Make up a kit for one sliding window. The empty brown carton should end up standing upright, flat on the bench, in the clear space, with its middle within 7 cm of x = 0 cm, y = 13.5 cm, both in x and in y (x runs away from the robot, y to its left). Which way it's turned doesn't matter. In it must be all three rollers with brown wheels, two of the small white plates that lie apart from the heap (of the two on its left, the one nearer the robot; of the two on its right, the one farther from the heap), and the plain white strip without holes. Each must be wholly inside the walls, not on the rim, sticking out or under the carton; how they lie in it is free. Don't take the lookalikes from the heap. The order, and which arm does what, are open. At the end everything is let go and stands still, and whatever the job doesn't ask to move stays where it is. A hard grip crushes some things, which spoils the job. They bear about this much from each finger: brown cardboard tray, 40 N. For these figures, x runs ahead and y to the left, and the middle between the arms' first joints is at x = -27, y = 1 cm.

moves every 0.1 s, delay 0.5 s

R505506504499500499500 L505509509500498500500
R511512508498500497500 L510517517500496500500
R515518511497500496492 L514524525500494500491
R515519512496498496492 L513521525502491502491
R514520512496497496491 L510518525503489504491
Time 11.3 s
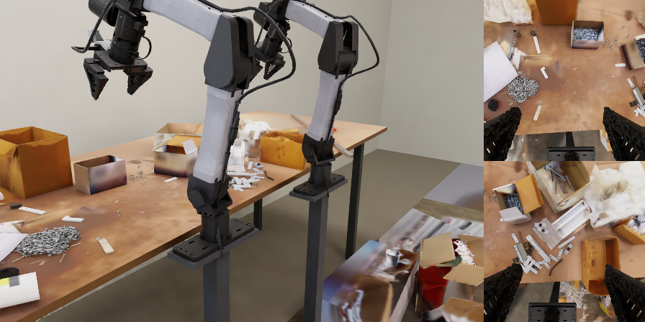C517 R511536604465589529563500577094 L424534499463588530564500577094

R513520513496496496495 L509517525504487505495
R513520512496495496493 L508518526504487505492
R513520512496495497500 L508518526504486505494
R513520512496496497494 L507518526504486505492
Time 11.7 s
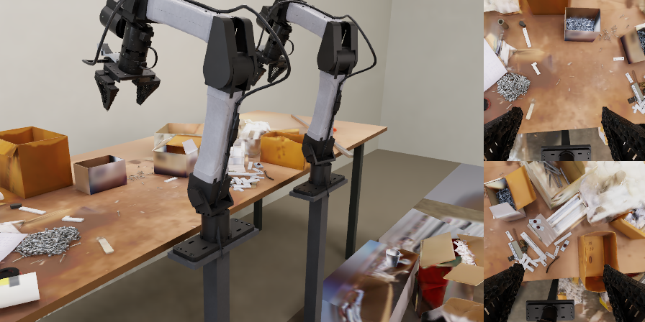C517 R516540607470591527566499575087 L430544506468591527565500576086

R513521511495496497500 L507519526504486505495
R512520512495496497493 L507521527504486504493
R513521512495496497495 L506525528503486503495
R513521511495496497493 L507526529502486503492
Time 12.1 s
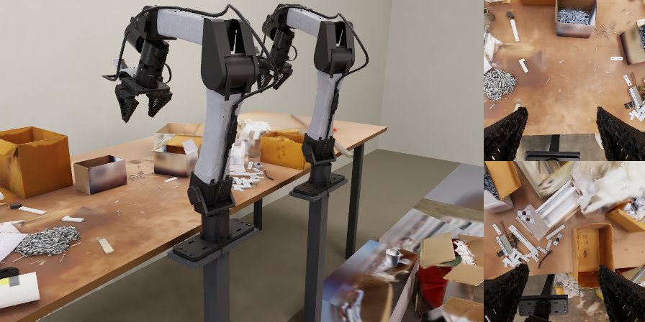C517 R522546611476594523566498575078 L436553515466591524560501580077

R514521511495496497495 L507527528502487503495
R515521511495496496493 L508526528503487503493
R516522512495496496495 L508526527503487503495
R516522511495496496493 L509526528503487503492
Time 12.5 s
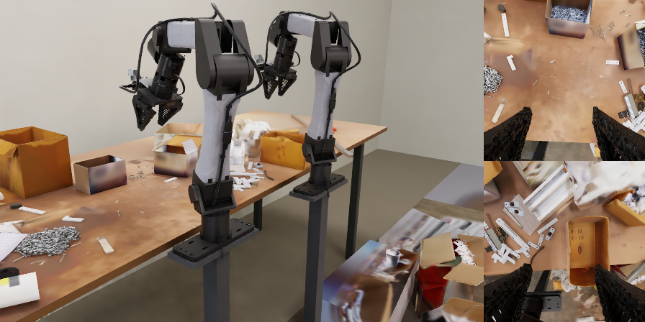C517 R527553616480596519566499575070 L441560523462590523554502584068

R517522511495497495495 L509527528502487503494
R518522511496497495493 L510528527502488503492
R519523511495497494495 L510528527501488502495
R520523511495497494493 L510527527502488503493
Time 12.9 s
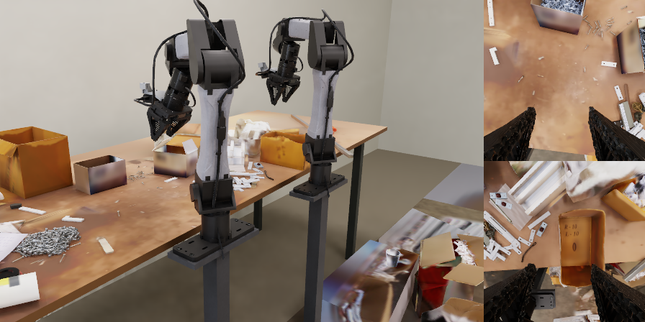C517 R532559620484598514565500576062 L446569533460590519547502588059

R521523511495497493500 L510525528502488503495
R521523511495498493493 L510521531504489503492
R521523510494498493500 L509518534504489503494
R521524510494498493489 L509519534504489504493
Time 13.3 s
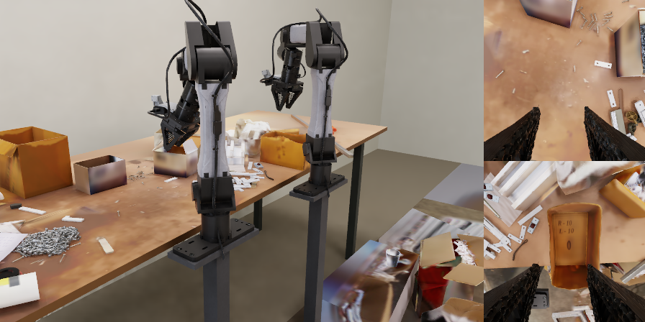C517 R537565624487599510564501577053 L451579542459590516540502591050

R522523510494498493491 L510521533503489504495
R516515506496498495500 L506513521503491504500
R515513505496498496500 L505511519502492503490
R514512504496498496500 L504509517502492503490
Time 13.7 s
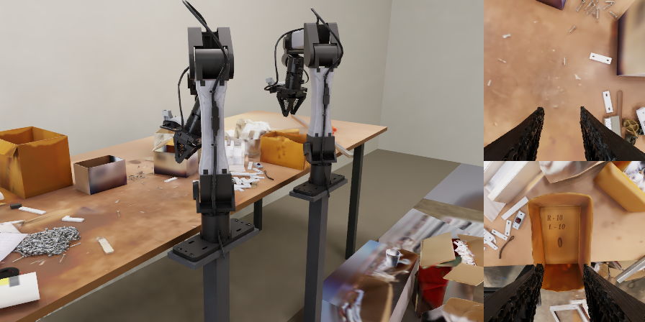C517 R542571628492599506564500577045 L456589550459590511533504594040

R514513505495498496500 L504511519501493503495
R511510504496498496500 L504510511500495503500
R507505502498498497500 L502508508499495504500
R505499501 L501505508500496504500
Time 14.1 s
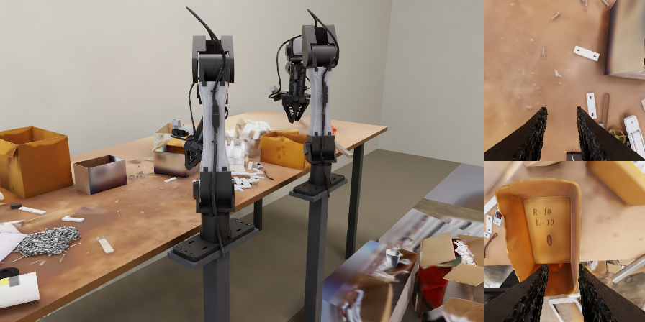C517 R547577632496600504564500577036 L460596558458590510527502596032

R504498500 L501506510500496504500
R504499499 L501507506499496503500
R504498499 L501506506499497503500
R503498498 L501505506499497503500
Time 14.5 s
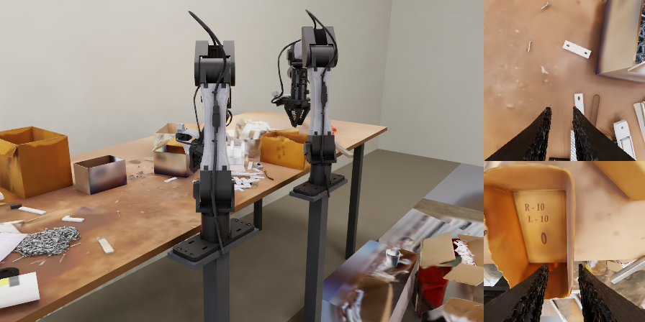C517 R549580633499600500563501577036 L463600562457590509523501597027

R502498498 L501505506499497503500
R502499498 L501505506498497503500
R501500497 L500504502498498504500
R501501496 L499502500497498504500
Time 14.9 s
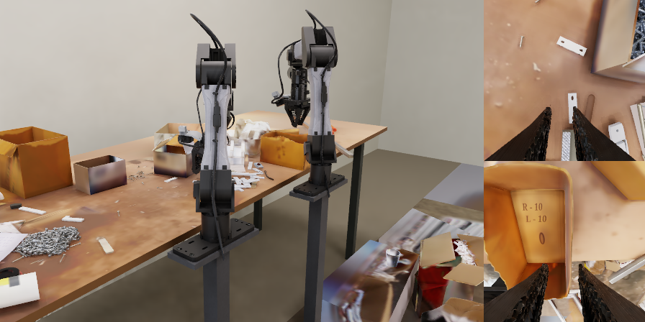C517 R550580634499600501563500578036 L464603565457590509520500598027

R500501496 L498501497497498504500
R500501496 L497501497497499504500
R500501497 L497501495497499504500
L497501495497499503500
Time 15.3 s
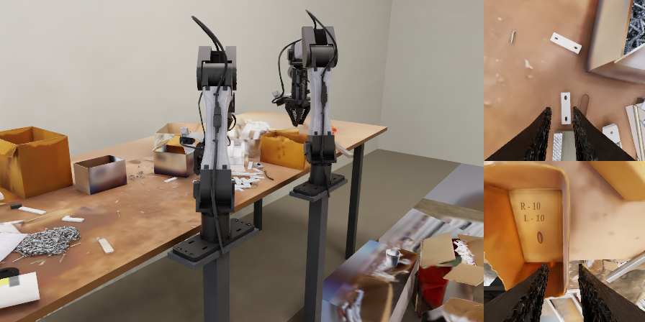C517 R550580634500600502562498578036 L465604568457590509519499598027

L497501495497499503500
L498501496497499502500
L499500497
L500499498
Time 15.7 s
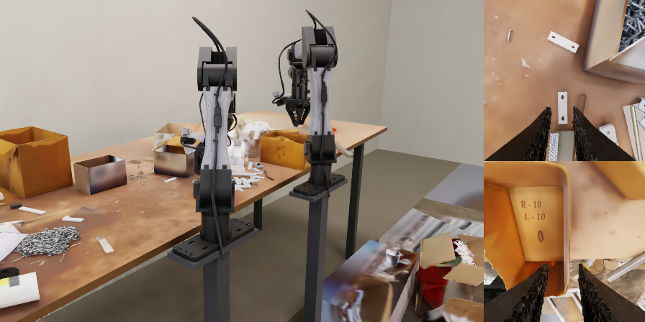C517 R551580634500600500562500578036 L465604568456589510518498598027

L500499498
hold
hold
hold
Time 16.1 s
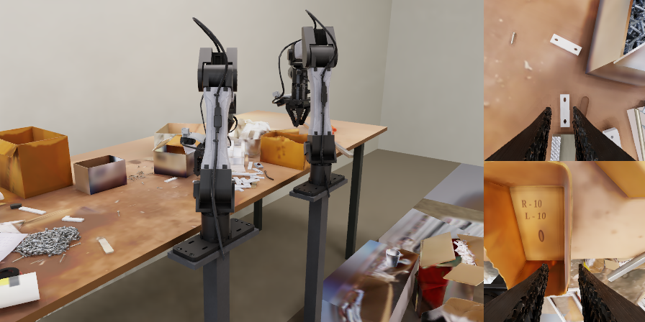C517 R551580633500600500562500578036 L464604568454588507517501598027

R502510502 L499502501
R504521503499499500500 L497505502
R503531503 L496508504500499499500
R501537504 L495510505
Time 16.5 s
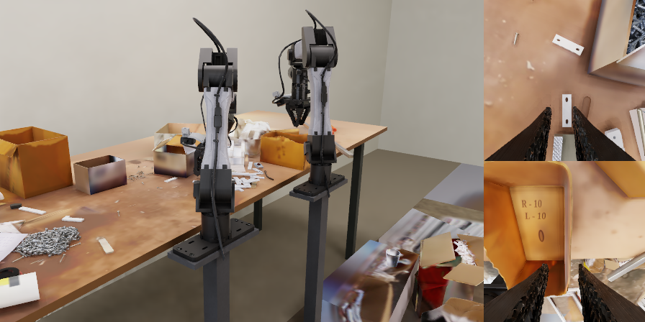C517 R551580633500600500562500578036 L464604567454588506517502598027

R499528506 L496509505
R499524509504499501500 L498507504
R499522509505499501500 L498506505
R499524507504499501500 L498507505
R499520506503500501500 L498507505
R499513507504500501500 L498510505
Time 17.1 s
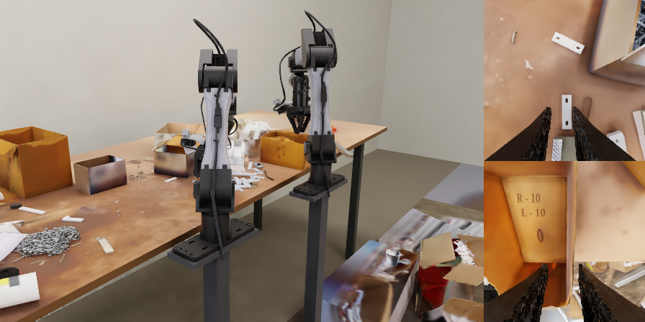C517 R552589632501600495562504578036 L464607567454588505517504598027

R499508506504500501500 L498512505
R499507505503500500500 L498514504
R499506504 L498515503
R499505503 L499516501
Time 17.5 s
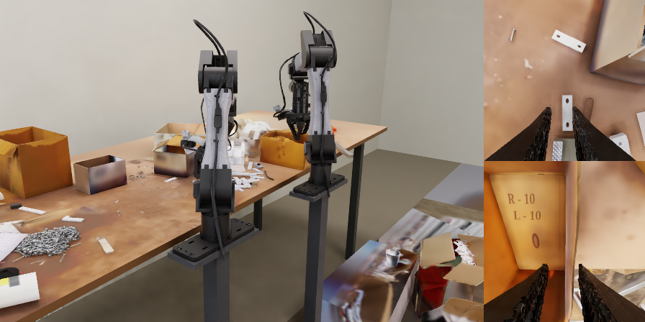C517 R552594633501600496562503579036 L464607567454588505517504598027

R498504502 L500517499
R499502502 L500516498
R499501502 L500513499
L499510499
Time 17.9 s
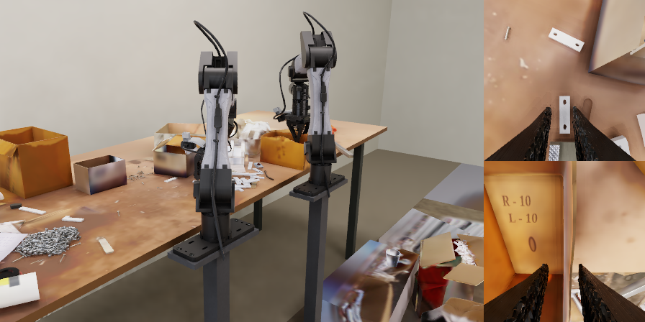C517 R552595633501600498562501579036 L464608568454588506517503598027

L499509499
L499509499
L499509498
L499508499
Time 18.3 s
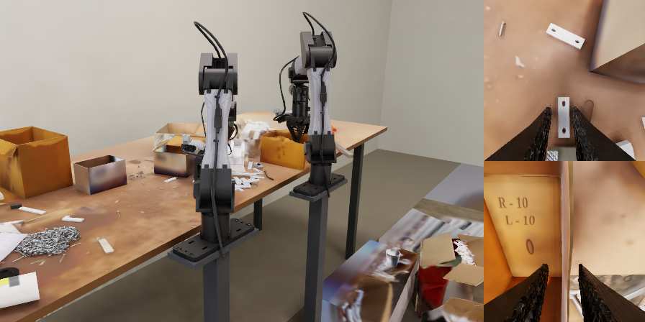C517 R552596634501600499562500579036 L464610568454588506517503598027

L500507498
L501507498
R500500499500500500469 L501507497499499498479
R500500499500500500469 L502507496499499498479
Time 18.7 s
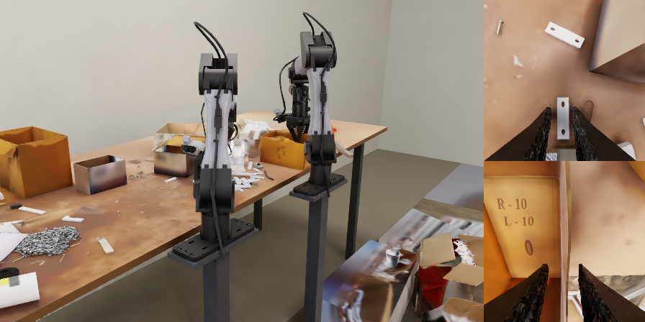C517 R552596634501600500562500579036 L464611569453588506517502598027

R500499499500500500487 L502507496498499498491
L502507497499500497495
L503507497499500497495
L503507497498500497495
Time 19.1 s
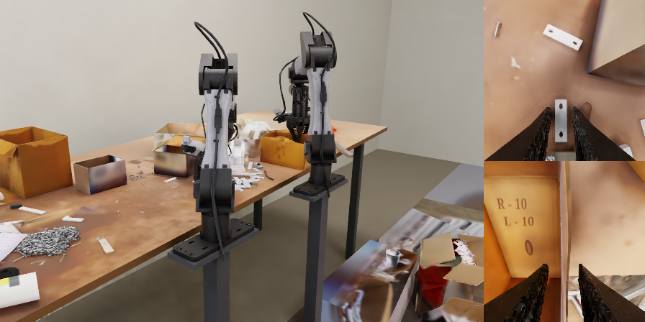C517 R552596634501600500562500579028 L464611569452588508517501599021

L502507496498500497490
L502507496498500497490
L503507497
L503507497
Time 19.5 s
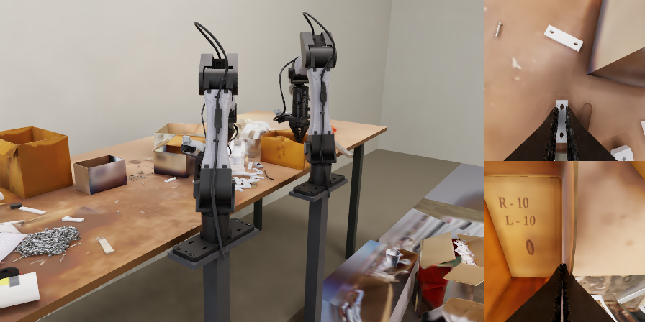C517 R552596634501600499562500579003 L464611569452587507517501599011

L503507497
L502507497
L502507497
L503507497
R499485499 L503499497499500497490
R499471499500499500500 L502492497498500497490
R495458493 L501485494498501496490
R491449489501498501500 L501478492498502495490
R490453484 L500475491498502495490
R484462475499497500500 L498467486497503494490
R480470469498498500500 L495459483498505494490
R475478462498498500500 L493457478499506493490
R474485458 L491461473499507493490
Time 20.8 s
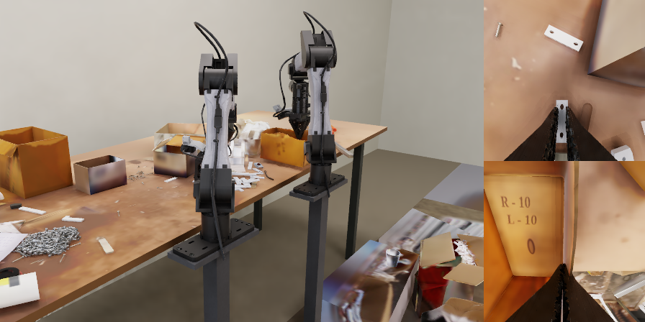C517 R551589634500600500561500579003 L464611569452588507517501599011

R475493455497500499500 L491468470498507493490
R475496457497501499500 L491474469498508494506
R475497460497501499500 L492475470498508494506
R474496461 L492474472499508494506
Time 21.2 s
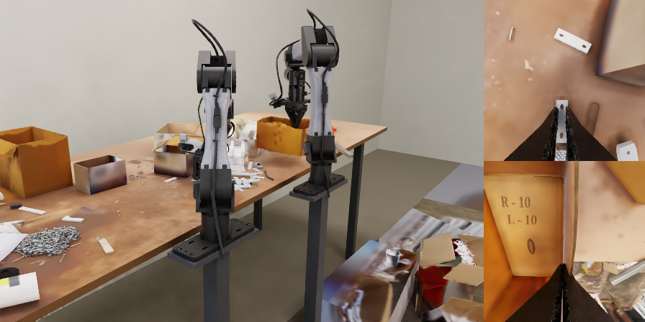C517 R545579628500600502557498582003 L462606565457590505517502598011

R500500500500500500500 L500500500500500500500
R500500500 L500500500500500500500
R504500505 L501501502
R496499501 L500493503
